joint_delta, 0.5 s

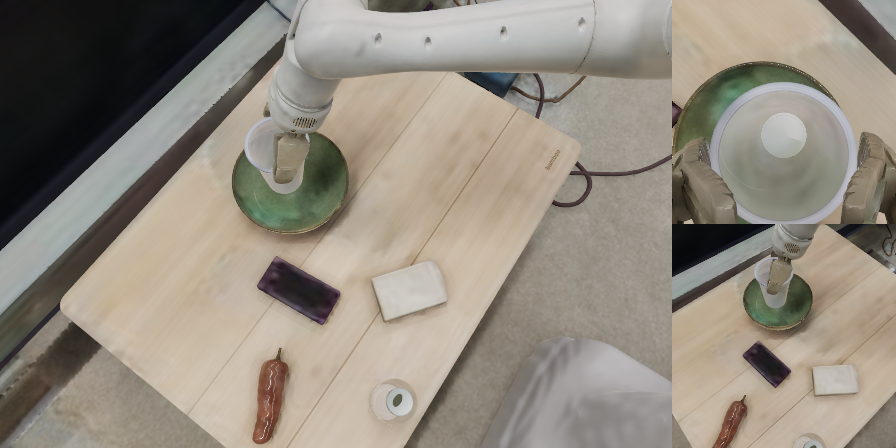R joints -11 62 67 48 -51 70 -12, 754 -35 128, 25 24 -94, 68 -73 0, 109. Camera 458 231 819, 19 -29 -94, -83 -56 0

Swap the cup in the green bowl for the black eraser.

R539443513493512551548493
